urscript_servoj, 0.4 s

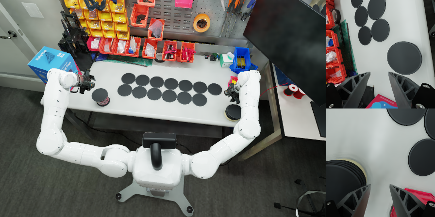R joints 13 -35 -7 -49 6 -20 89, 516 -471 88, 12 4 -99, 97 23 12, 32. L joints -71 -16 58 -80 -19 -19 -72, 495 448 222, 50 -17 -85, -80 27 -53, 32. Camera -194 -13 1202, 48 1 -88, 5 -100 2
servoj([0.2220, -0.6043, -0.1234, -0.8556, 0.1004, -0.3553, 1.5573]) # right
rq_move(156) # right
servoj([-1.2468, -0.2799, 1.0093, -1.4008, -0.3283, -0.3353, -1.2516]) # left
rq_move(156) # left

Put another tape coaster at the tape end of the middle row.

servoj([0.2363, -0.6651, -0.1945, -0.7286, 0.1332, -0.3985, 1.5590]) # right
rq_move(155) # right
rq_move(154) # left
